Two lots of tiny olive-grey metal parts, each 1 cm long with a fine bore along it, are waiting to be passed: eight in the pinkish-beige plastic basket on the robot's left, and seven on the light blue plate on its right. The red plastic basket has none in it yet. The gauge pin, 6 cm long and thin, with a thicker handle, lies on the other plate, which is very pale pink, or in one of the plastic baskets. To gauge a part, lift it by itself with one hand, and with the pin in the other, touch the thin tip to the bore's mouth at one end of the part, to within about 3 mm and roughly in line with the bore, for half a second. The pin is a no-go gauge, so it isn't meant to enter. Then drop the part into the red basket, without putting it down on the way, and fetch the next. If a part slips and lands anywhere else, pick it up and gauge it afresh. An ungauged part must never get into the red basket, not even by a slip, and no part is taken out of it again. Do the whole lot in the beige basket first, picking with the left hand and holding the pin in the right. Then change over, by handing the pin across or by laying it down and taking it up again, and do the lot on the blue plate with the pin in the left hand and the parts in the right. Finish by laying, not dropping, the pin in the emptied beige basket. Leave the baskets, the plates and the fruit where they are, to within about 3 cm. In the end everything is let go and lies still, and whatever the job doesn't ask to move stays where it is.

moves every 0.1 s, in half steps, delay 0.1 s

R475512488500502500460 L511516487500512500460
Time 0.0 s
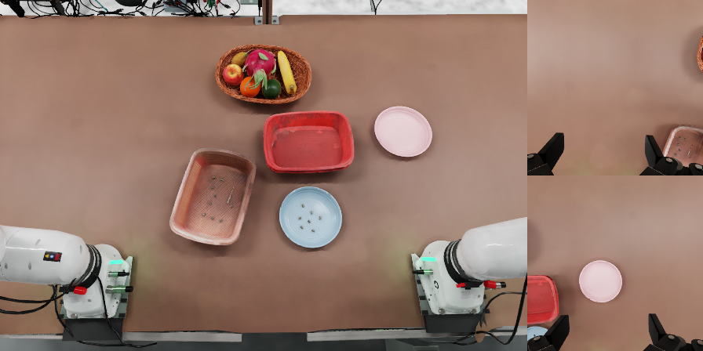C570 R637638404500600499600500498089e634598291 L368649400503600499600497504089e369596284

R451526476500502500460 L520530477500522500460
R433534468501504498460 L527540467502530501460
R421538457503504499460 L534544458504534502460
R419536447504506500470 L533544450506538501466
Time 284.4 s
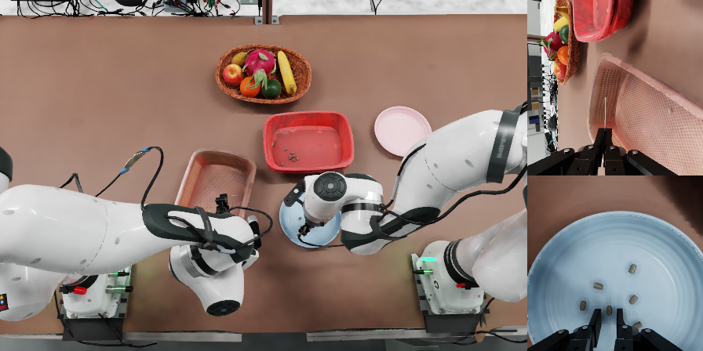C570 R534762303500600500565500576021e603605293 L466732316490558581507582443004e398600269

R500498500500500500479
R500498500500500500480
R500498500500500500495
R500498500500500500495
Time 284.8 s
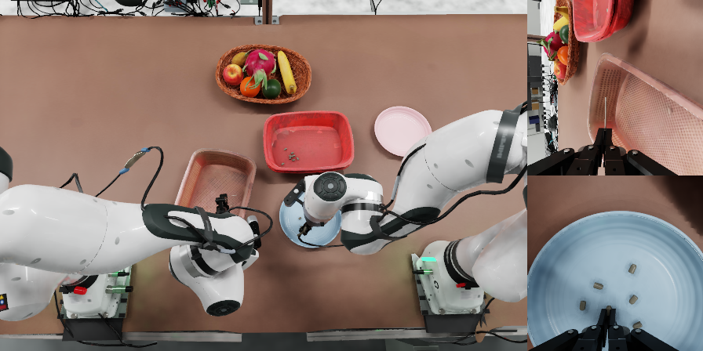C570 R534762303500600500565500576005e603604293 L466732316490558581507582443004e398600269

R500498500500500500495
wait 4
R497464501496492500495
R495432502494486499495
R477414511487474500495
R460410523486464502495
R439422528483462503495
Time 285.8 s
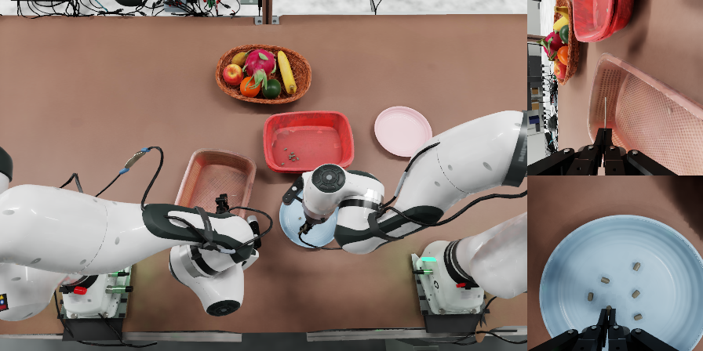C570 R533755302502600495559503581005e607602291 L466732316490558581507582443004e398600269

R424436528481464502495
R412450526478466505495
R405460523475466506495
R399468520470464507495
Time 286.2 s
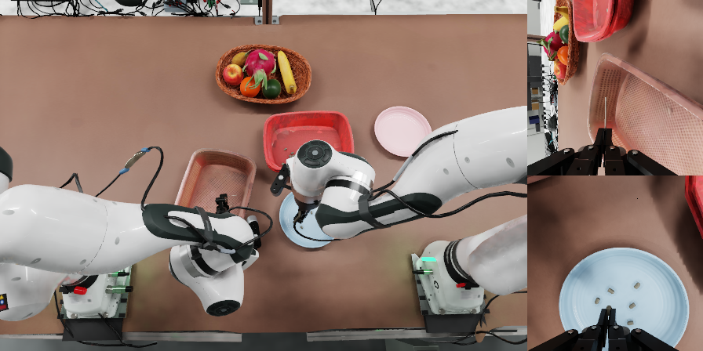C570 R525744308504600491543507590005e609601289 L466732316490558581507582443004e398600269

R396474518468464507495
R393476519465464508495
R391476518466464510495
R392476521466464510495
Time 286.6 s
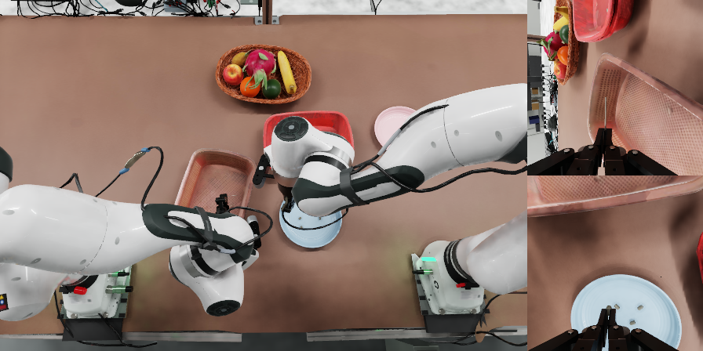C570 R514737312505598482526516595005e606605297 L466732316490558581507582443004e398600269

R394476522468464511495
R395476524468464511495
R398480526470466512495
R419492521475474510495
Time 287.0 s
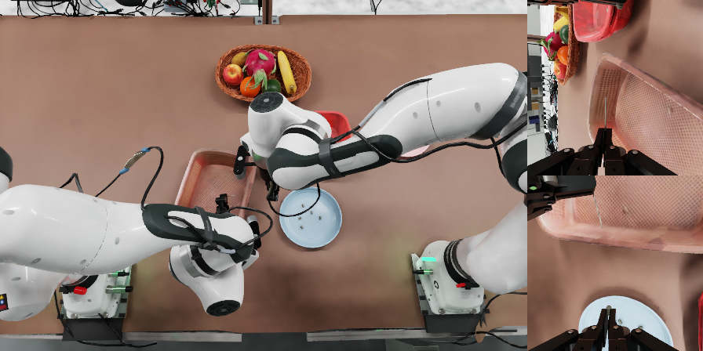C570 R502731315505595470508529595005e601611307 L466732316490558581507582443004e398600269

R425502517480478510495
R432508511483480507495
R436510509486480506495
R441512507487482505495
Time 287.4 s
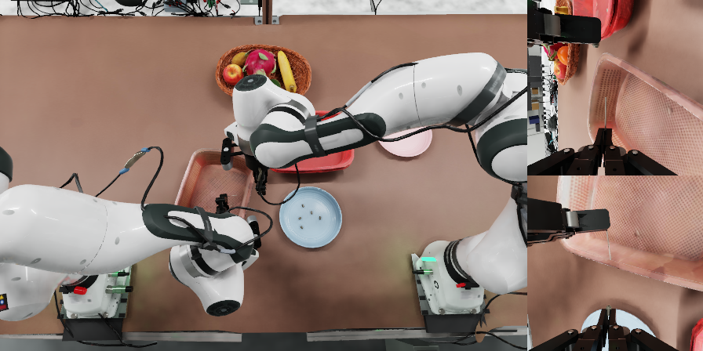C570 R494727318504593462497538593005e597618313 L466732316490558581507582443004e398600269

R454516504489488504495
R459524502492492503495
R464530500495494502495
R468532498497494501495
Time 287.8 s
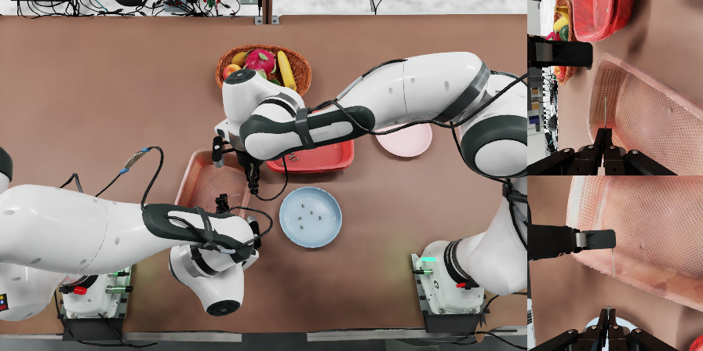C570 R489726318504591459492541591005e593622316 L466732316490558581507582443004e398600269

R469534496
R469534496
R470534499
R475532501
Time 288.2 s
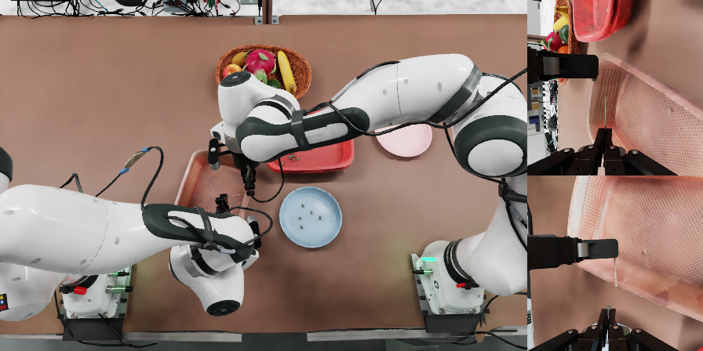C570 R486727317504591458490542590005e592624317 L466732316490558581507582443004e398600269

R480530504
R484528506
R488528507
R488528505
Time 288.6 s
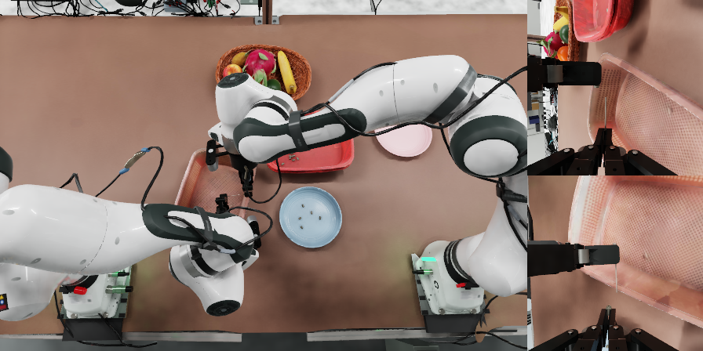C570 R485728316504591458490542590005e590625317 L466732316490558581507582443004e398600269

R488526503
R490518502
R493508501
hold
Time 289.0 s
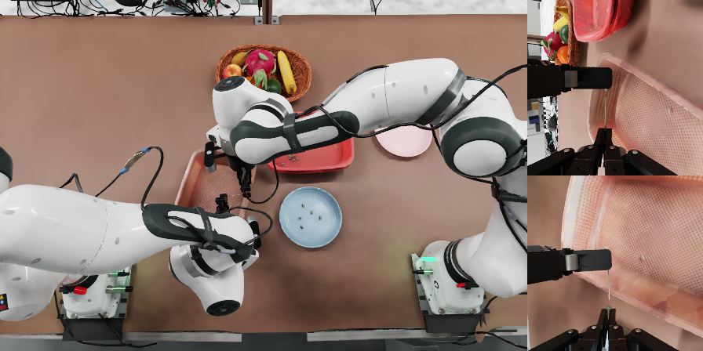C570 R483732317505591458490542590005e588628318 L466732316490558581507582443004e398600269

R502494501
R504492502
R504494500
R505496498
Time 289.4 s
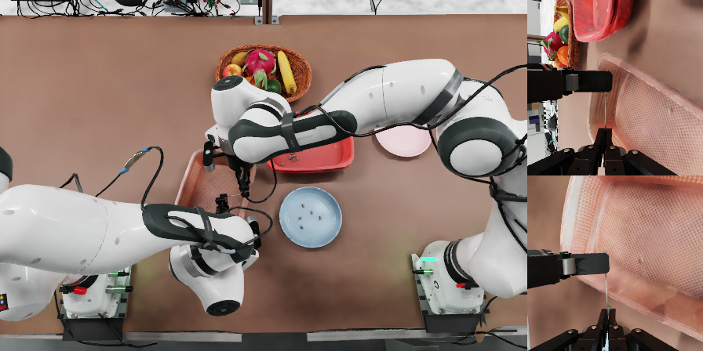C570 R483732317505590458490543590005e588629318 L466732316490558581507582443004e398600269

R505496498
R505496498
R505496498
R505496498
R505496498
R505498498
R506500496
R505502498
R504502497
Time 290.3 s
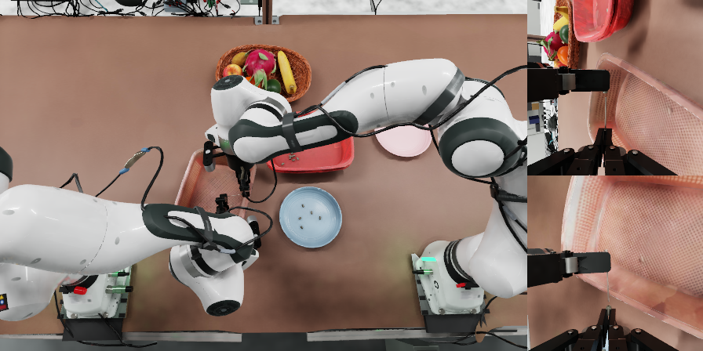C570 R483731317505591458489542590005e588628318 L466732316490558581507582443004e398600269

hold
hold
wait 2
R495500502
R492498503
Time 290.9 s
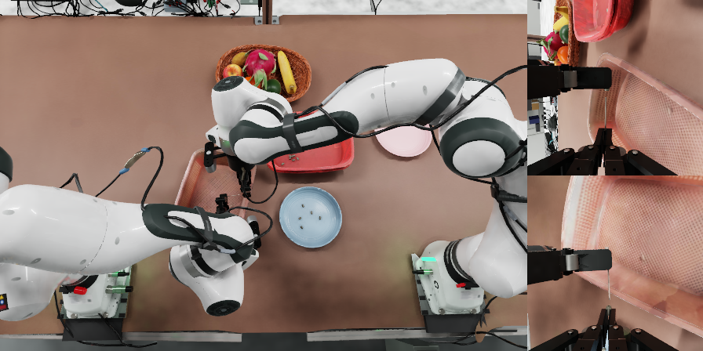C570 R484731317506591458489542590005e588628318 L466732316490558581507582443004e398600269

R491498500
R488498501
R487498500
R487498500
R487498500
R485498499
R485498499
R485500499
R487502498
R490504497
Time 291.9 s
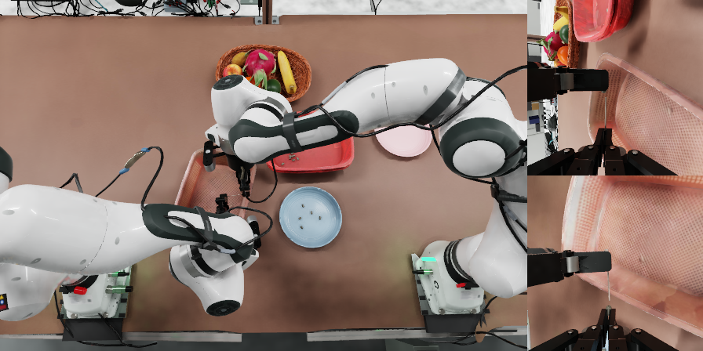C570 R483730317505591458490542590005e588628318 L466732316490558581507582443004e398600269

R494506499
R496508500
R496508503
R498506504
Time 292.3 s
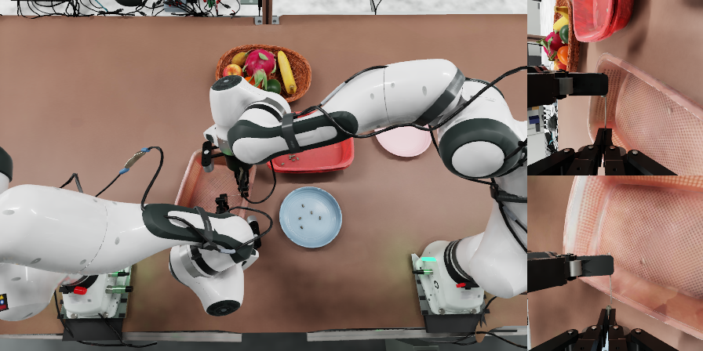C570 R482730317505591458490542590005e588628318 L466732316490558581507582443004e398600269

R500504504
hold
hold
hold
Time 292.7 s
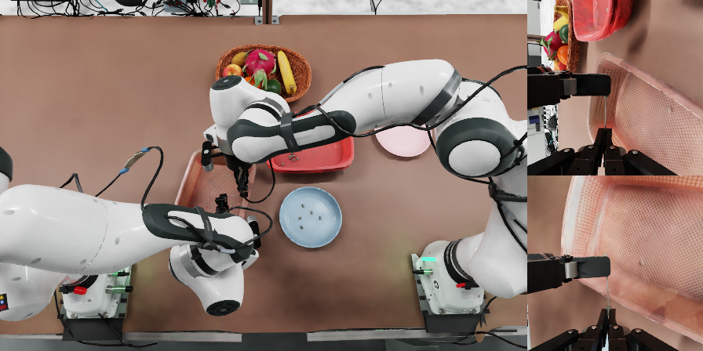C570 R481731317505590458490543590005e587629318 L466732316490557581507582443004e398600269

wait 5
R501498498
R498498499
R496498498
R496498498
R495498497
R495500497
R495500497
